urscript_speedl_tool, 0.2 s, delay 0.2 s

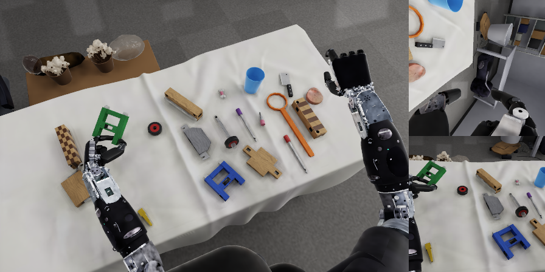R 332 534 484, -5 47 88, -25 -86 44, 42, tips 28 8 145, 17 72 142, 2 26 75, -14 30 76, -32 34 79. L -254 703 343, 43 41 80, -89 10 44, 16, tips -16 28 139, -5 68 135, 6 33 70, 22 35 69, 39 39 69. Camera 764, 1 89 45, 100 -1 0

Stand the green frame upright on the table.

speedl(in_tool([0.000, 0.000, 0.000, 0.00, 0.00, 0.00]), a=5) # right
rq_move(152) # right
set_thumb([0.000, 0.000, 0.000]) # right
set_index([0.000, 0.000, 0.000]) # right
set_middle([0.000, 0.000, 0.000]) # right
set_ring([0.000, 0.000, 0.000]) # right
set_little([0.000, 0.000, 0.000]) # right
speedl(in_tool([0.000, -0.067, -0.033, 1.00, -0.08, 0.24]), a=5) # left
rq_move(255) # left
set_thumb([0.000, 0.000, 0.000]) # left
set_index([0.000, 0.000, 0.000]) # left
set_middle([0.000, 0.000, 0.000]) # left
set_ring([0.000, 0.000, 0.000]) # left
set_little([0.000, 0.000, 0.000]) # left
